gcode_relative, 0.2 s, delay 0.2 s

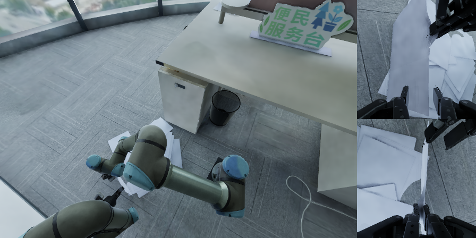R 623 57 236, -1 0 -100, 23 97 -1, 9. L 513 114 226, 22 -57 -79, -19 -82 54, 40. Camera 114 -1 1365, 30 -43 -85, -83 -56 0

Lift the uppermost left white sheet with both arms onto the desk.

T1 G91 G1 X-0.5 Y-1.8 Z2.0 A0.0 B0.0 C0.0 S0.5
T2 G91 G1 X-0.6 Y0.8 Z1.1 A0.0 B0.0 C0.0 S39.6
